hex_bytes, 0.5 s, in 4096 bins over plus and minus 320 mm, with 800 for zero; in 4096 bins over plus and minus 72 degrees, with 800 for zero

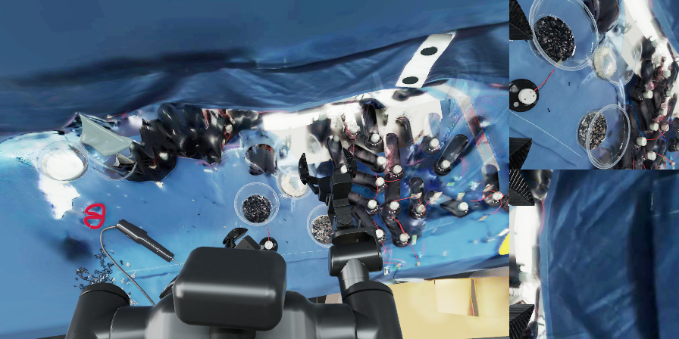R 200 1223 437, -13 27 95, 99 -2 14, 105. L 26 1318 179, 50 70 51, 71 0 -70, 105. Camera 1430, 0 96 29, 100 -1 0

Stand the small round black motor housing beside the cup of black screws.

8008008008008008000007F680982882D7FE7DB613
